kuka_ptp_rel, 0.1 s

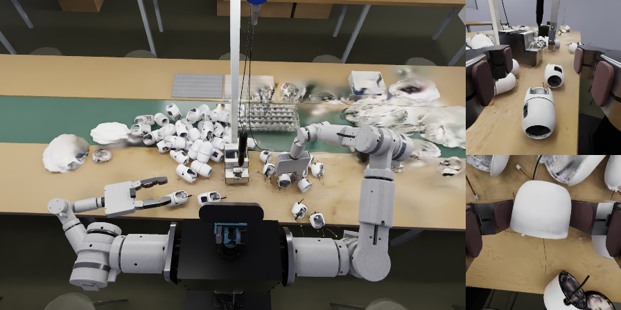R joints 21 81 105 74 -28 41 10, 491 -295 29, 0 -1 -100, 12 -99 1, 50. L joints -84 -76 48 -103 -105 112 69, 372 308 160, 29 -95 -11, -95 -30 5, 102. Camera -190 8 1415, 52 -1 -85, 2 -100 2

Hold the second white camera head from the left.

R: PTP_REL {A1 0.55, A2 -0.07, A3 0.09, A4 0.08, A5 0.06, A6 0.51, A7 -0.03}
R: GRIP(30.2)
L: PTP_REL {A1 -0.61, A2 -0.05, A3 2.58, A4 -2.58, A5 1.09, A6 -1.10, A7 -6.64}
L: GRIP(101.3)
